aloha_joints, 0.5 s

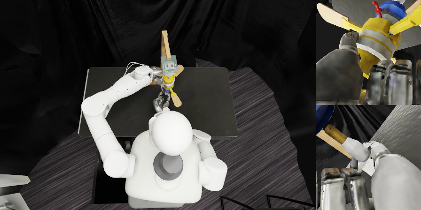R joints 39 -6 6 55 107 45 -2, 543 14 84, 84 -47 26, -49 -87 2, 26, tips -41 -84 199, -38 -117 199, -17 -80 100, 3 -81 93, 21 -87 83. L joints 89 -37 -6 79 -69 17 -4, 545 26 263, -14 -48 -86, 96 -27 -1, 75, tips -45 62 201, -46 153 200, -13 80 100, 8 81 93, 26 87 83. Camera 1 43 1275, 35 2 -94, 9 -100 1
[1.560, -0.639, -0.110, 1.377, -1.210, 0.294, -0.065, 0.79, -0.045, 0.062, 0.201, -0.046, 0.153, 0.200, -0.013, 0.080, 0.100, 0.008, 0.081, 0.093, 0.026, 0.087, 0.083, 0.676, -0.104, 0.109, 0.965, 1.875, 0.777, -0.041, 0.28, -0.041, -0.084, 0.199, -0.038, -0.117, 0.199, -0.017, -0.080, 0.100, 0.003, -0.081, 0.093, 0.021, -0.087, 0.083]

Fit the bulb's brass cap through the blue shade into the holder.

[1.560, -0.639, -0.110, 1.377, -1.210, 0.294, -0.065, 0.32, -0.045, 0.062, 0.201, -0.046, 0.153, 0.200, -0.013, 0.080, 0.100, 0.008, 0.081, 0.093, 0.026, 0.087, 0.083, 0.684, -0.118, 0.103, 0.980, 1.875, 0.775, -0.056, 0.00, -0.041, -0.084, 0.199, -0.038, -0.117, 0.200, -0.017, -0.080, 0.100, 0.003, -0.081, 0.093, 0.021, -0.087, 0.083]
